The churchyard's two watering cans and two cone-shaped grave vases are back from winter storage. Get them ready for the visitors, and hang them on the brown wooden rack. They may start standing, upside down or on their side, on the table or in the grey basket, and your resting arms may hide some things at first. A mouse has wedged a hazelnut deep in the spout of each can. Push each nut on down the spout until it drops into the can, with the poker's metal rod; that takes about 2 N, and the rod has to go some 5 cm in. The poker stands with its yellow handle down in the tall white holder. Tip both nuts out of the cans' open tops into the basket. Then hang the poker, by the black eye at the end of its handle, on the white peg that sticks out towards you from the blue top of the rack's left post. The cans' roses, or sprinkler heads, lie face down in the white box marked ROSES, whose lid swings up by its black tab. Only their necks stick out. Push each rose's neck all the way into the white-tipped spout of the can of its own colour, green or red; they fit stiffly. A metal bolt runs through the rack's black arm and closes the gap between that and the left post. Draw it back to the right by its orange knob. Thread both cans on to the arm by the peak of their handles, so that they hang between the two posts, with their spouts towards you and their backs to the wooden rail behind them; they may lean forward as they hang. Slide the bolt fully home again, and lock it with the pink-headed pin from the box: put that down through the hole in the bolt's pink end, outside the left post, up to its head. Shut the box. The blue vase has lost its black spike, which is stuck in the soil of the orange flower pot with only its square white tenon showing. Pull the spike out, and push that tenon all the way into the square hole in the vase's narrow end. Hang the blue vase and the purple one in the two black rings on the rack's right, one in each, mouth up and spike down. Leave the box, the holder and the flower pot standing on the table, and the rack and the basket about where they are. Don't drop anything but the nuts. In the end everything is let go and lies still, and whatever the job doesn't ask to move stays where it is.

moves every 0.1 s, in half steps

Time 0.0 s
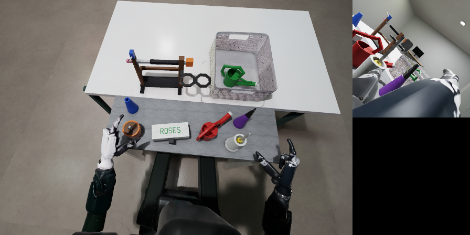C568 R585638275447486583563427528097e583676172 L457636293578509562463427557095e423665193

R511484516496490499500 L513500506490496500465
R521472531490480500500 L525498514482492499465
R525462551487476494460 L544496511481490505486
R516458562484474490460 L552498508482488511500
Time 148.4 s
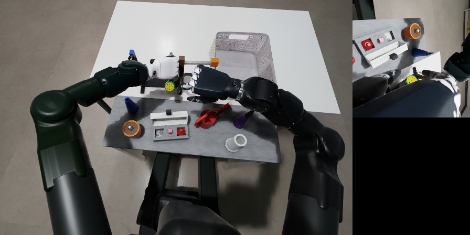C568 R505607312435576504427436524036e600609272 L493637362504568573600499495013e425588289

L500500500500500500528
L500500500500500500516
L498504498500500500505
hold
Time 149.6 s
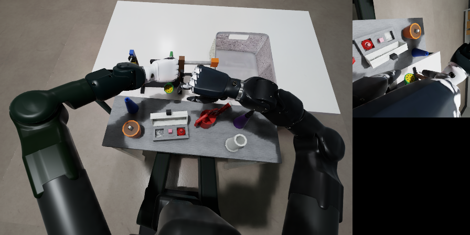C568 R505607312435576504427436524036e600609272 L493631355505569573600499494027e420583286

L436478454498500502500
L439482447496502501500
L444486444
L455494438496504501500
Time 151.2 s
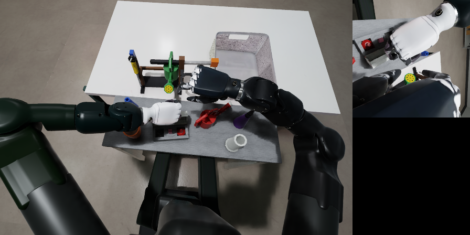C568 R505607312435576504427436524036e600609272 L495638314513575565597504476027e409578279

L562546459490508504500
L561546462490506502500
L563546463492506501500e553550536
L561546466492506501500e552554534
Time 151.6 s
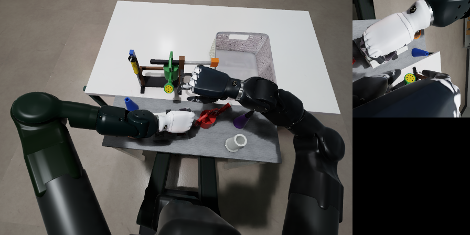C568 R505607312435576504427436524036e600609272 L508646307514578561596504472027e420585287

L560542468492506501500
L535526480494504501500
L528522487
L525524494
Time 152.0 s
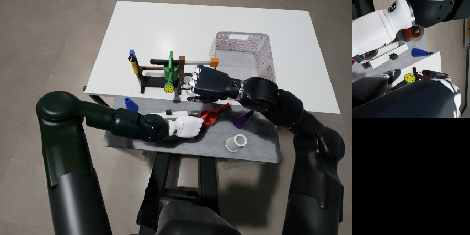C568 R505607312435576504427436524036e600609272 L515650304516579559595503470027e426590290

L529526491496502501500
L525524490
L514522498e513528504
L508520501e506526501
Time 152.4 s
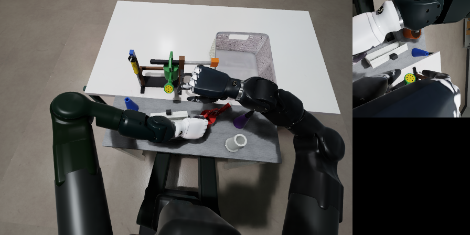C568 R505607312435576504427436524036e600609272 L519653303517579558595502469027e430594292

L503522504
L503522504
L505520503
L504520501
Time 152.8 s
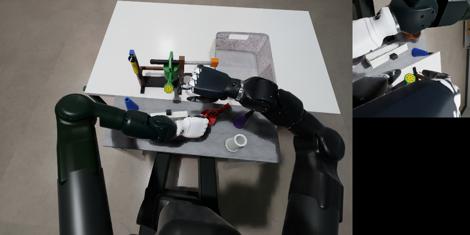C568 R505607312435576504427436524036e600609272 L520656305517579558595502470027e431597292

L502514498
L499510494
L497508494
L497508496
L497508496
L497508496
L497508494
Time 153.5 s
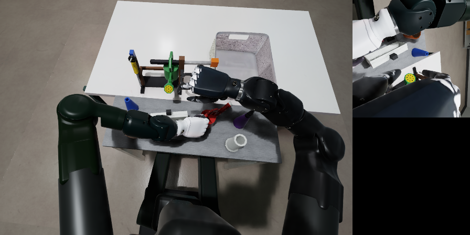C568 R505607312435576504427436524036e600609272 L521657305517580558595502470027e432597292

L497508494
L499504496
L499504496
L499504496
L497504496
L498504498
L498504498
L498504498
L498504498
L497504496
L497504496
L498504498
L498504498
L498504498
L498504498
L498504498
L497504496
L498504498
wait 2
L500514502498500502500
L501522506
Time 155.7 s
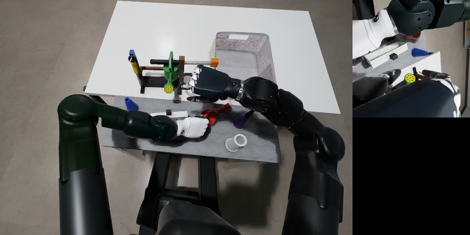C568 R505607312435576504427436524036e600609272 L521658305516580558595503469027e432598292

L503524508496500503500
L503520506
L503516506
L503516504
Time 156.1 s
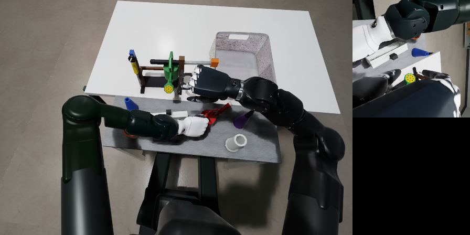C568 R505607312435576504427436524036e600609272 L521661307515581557595503469027e433600292

L501516504
L501516506
L501510504
L502506500498502500468
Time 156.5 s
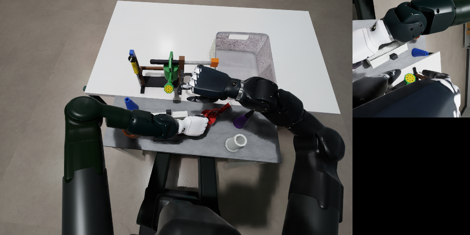C568 R505607312435576504427436524036e600609272 L522664308515581557595503469020e434601292

L502502498498502500468
L500502500500500500491
L500502500500500500493
L500502500500500500493
L500502498500500500493
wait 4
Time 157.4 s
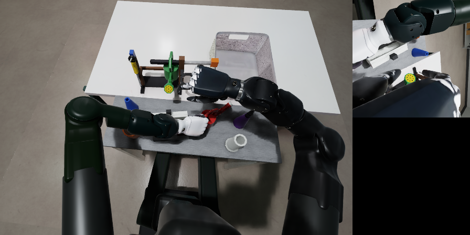C568 R505607312435576504427436524036e600609272 L522664308516581557595503469012e434601292

R515492477508504499540 L500472500
R529484455516508497540 L500442500
R529486465514510498537 L500444502
R539488467516512497521 L504442512495496495493
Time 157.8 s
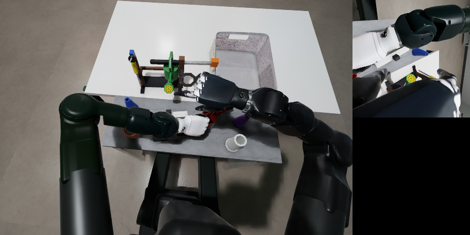C568 R509605304437576512426435520085e606608268 L521658306515583554595503469012e433597293

R546488460520514497511 L501448508485490492493
R550486449522512496500 L503444508485490492493
R555482454524514496500 L503450508482490491493
R557480454523514494500 L503456506480490489493
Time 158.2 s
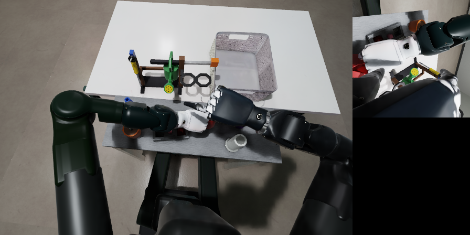C568 R517602294440575528426435514089e615606261 L521652306515590542597495476012e431592292

R554480459521514494500 L501464506480490489493
R559478464526514496500 L503464506478490487493
R564476467530514495500 L503462504474490488493
R553482477522512496500e537506455 L501468506482492489493
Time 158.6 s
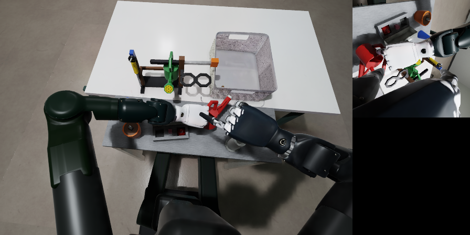C568 R527598286446571545423436507089e624604252 L521647305518595526598485484012e429591291

R553486489524512498500e535518454 L501466508480490489493
R554494493532510497500 L502462502469488487493
R554510495536506494500 L501458504467488483493
R551518500535504492500 L501458504468488481493
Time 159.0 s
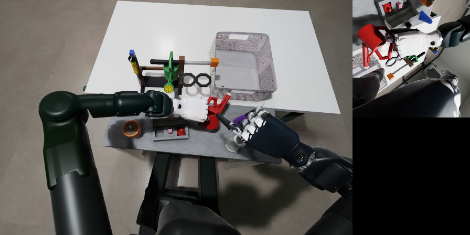C568 R535594285449559563423436497089e630607244 L521643304524597510597477493012e427590291

R544530509531504493500 L499460504468490481493
R540534512529504493500 L498464502466490481493
R529538516523502494500 L499462504466490481493
R524538522518500497500 L498462502466490481493
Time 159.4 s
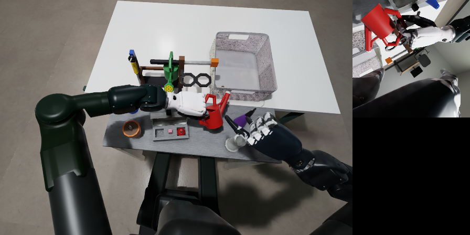C568 R542598288452542577421442482089e634615234 L521636303536592485593465509012e424592289

R507536531510500498500 L498464502466490479493
R494538539502500500500 L498464502466490479493
R487526522 L498466500466492479493
R489512506 L498464500466492477493
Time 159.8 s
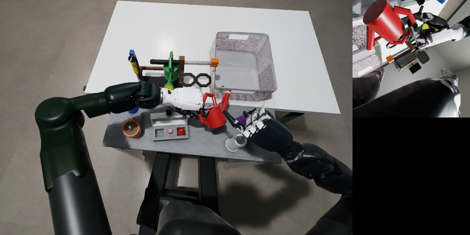C568 R543602293453539579420443480089e633620234 L521631302548581466587458523012e422595288

R494504499 L498464500468492477493
R496504499 L498466502468492477493
R498504498 L498464500467492475493e486550486
R498504498 L498464500467492473493e485562484
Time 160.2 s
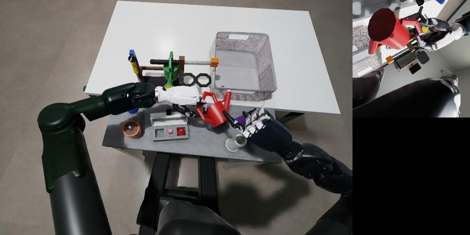C568 R543603293452539579421443480089e633621234 L521625302560566454580453536012e420600287

R498504498 L497468496467492473493
R498504498 L499474494467494473493
R498504498 L499470494467496471493e495568481
R498504498 L501466492469496471493e498574478
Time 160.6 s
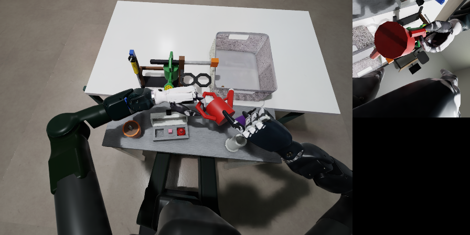C568 R543603293452539579421443480089e633621234 L521619301573540444568449552012e418612283

R498504498 L499472494469494473493
L499476494473494474493
L500480498480496479493
L500480498483496483493e509560478
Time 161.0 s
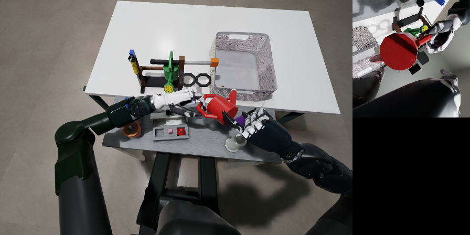C568 R542603293452540578420443480090e633621234 L521616300579520442559450563012e418622280

L500476498485496482493e512566474
L499480496485496482493
L499484496485498484493
L498480498487498484493
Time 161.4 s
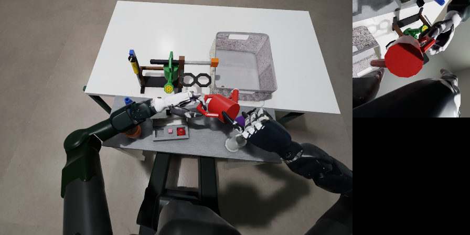C568 R542603293452540578420443480090e633621234 L521614299581507442553450569012e420630276

L498482500492498487493e514540484
L500488500497498494493e512532486
L500492500
L498492498
